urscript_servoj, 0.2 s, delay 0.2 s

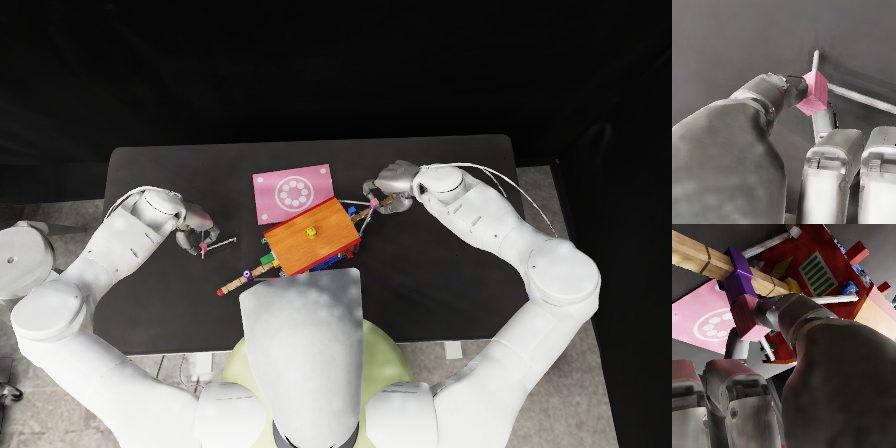R joints 98 -47 -30 83 -87 3 20, 489 -145 145, -11 32 -94, -88 -47 -6, 15, tips -38 -81 196, -36 -102 195, -20 -74 103, 1 -77 96, 20 -84 87. L joints 87 -57 -21 77 -116 25 31, 415 304 53, -38 11 -92, 81 -44 -39, 13, tips -42 82 195, -40 104 196, -20 74 102, 0 76 96, 18 82 86. Camera 58 -20 1217, 33 -2 -94, -3 -100 1
servoj([1.7189, -0.8209, -0.5183, 1.4440, -1.5237, 0.0468, 0.3505]) # right
rq_move(216) # right
set_thumb([-0.038, -0.081, 0.196]) # right
set_index([-0.036, -0.102, 0.195]) # right
set_middle([-0.020, -0.074, 0.103]) # right
set_ring([0.001, -0.077, 0.096]) # right
set_little([0.020, -0.084, 0.087]) # right
servoj([1.5219, -0.9936, -0.3625, 1.3395, -2.0244, 0.4376, 0.5464]) # left
rq_move(219) # left
set_thumb([-0.042, 0.082, 0.195]) # left
set_index([-0.040, 0.104, 0.196]) # left
set_middle([-0.020, 0.074, 0.102]) # left
set_ring([0.000, 0.076, 0.096]) # left
set_little([0.018, 0.082, 0.086]) # left

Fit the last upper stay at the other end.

servoj([1.7152, -0.8176, -0.5186, 1.4366, -1.5242, 0.0426, 0.3559]) # right
rq_move(184) # right
servoj([1.5263, -0.9960, -0.3629, 1.3438, -2.0245, 0.4407, 0.5470]) # left
rq_move(255) # left
